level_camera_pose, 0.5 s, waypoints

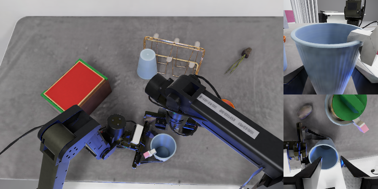R 77 683 217, 0 100 -2, 97 0 -23, 32. L 49 817 184, 95 14 -27, -27 -2 -96, 69. Camera 864, -2 90 44, 100 3 0
R519671304500600498597500477032 L512704296595514473473498404069

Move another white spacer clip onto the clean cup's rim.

R536668311500600500592500539032 L512704296595514473473499404028
